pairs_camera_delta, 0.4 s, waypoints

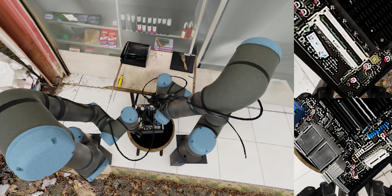R 84 58 1085, -4 50 87, -76 -58 30, 49. L -80 209 1003, 2 43 90, 76 58 -30, 51. Camera 968, 1 -47 -89

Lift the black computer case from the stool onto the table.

R: position x=+2 y=-11 z=-20 rotation rx=+0.0 ry=+0.7 rz=+1.6 grip=-36 | L: position x=+0 y=-17 z=-19 rotation rx=+0.5 ry=+0.9 rz=+1.3 grip=-37
